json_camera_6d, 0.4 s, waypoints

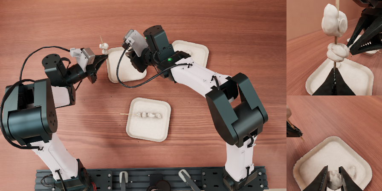R -48 -150 880, -65 -21 73, 56 -78 28, 17. L -137 -136 871, 80 -52 30, 60 75 -28, 1. Camera 894, -2 -31 -95
{"right": {"position": [-0.048, -0.150, 0.880], "rotation": [-0.509, -0.589, -0.627, 0.561, -0.780, 0.278], "gripper": 0.017}, "left": {"position": [-0.137, -0.136, 0.871], "rotation": [0.083, -0.406, -0.910, 0.596, 0.752, -0.281], "gripper": 0.001}}

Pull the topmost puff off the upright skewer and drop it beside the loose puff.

{"right": {"position": [-0.029, -0.149, 0.940], "rotation": [-0.583, -0.587, -0.561, 0.553, -0.793, 0.256], "gripper": 0.015}, "left": {"position": [-0.137, -0.136, 0.870], "rotation": [0.083, -0.405, -0.910, 0.596, 0.752, -0.281], "gripper": 0.000}}
